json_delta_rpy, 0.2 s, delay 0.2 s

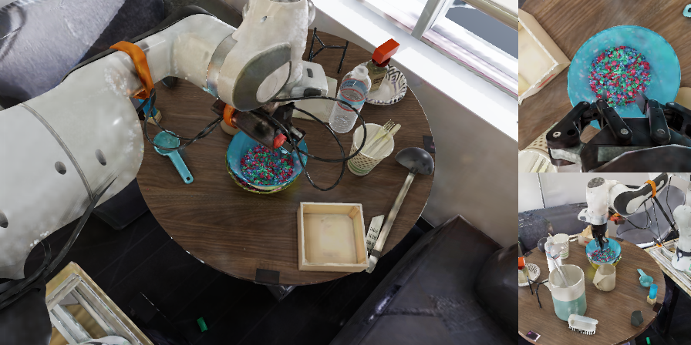R 585 -25 104, -7 -8 -99, 1 100 -8, 50. Camera 274 -234 733, 35 27 -90, 63 -78 1

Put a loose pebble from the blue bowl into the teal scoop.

{"arm": {"position": {"x": -0.3, "y": -0.7, "z": -12.7}, "rotation": {"roll": -0.1, "pitch": 0.1, "yaw": -0.1}, "grip": 0.20}}
